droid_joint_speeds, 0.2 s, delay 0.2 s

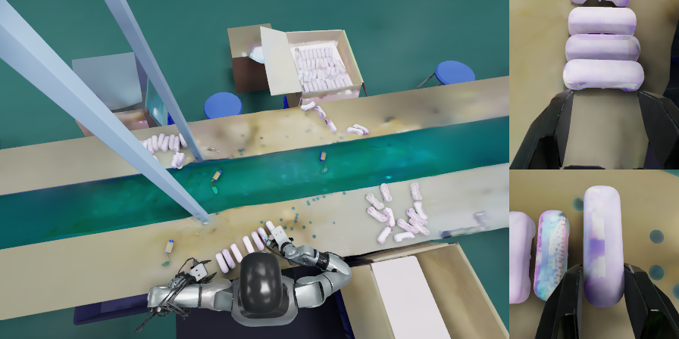R joints -30 -52 37 -46 88 47 -54, 215 -69 57, 59 31 -75, 48 -88 1, 27. L joints -41 110 -122 -2 -38 -68 -9, 86 216 58, 37 -70 -61, -88 -47 0, 50. Camera 76 15 1117, 40 0 -92, -4 -100 -2

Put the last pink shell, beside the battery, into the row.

[0.09, 0.07, 0.14, 0.19, -0.37, -0.13, 0.24, 0.81, 0.00, 0.00, 0.00, 0.00, 0.00, 0.00, 0.00, 0.38]
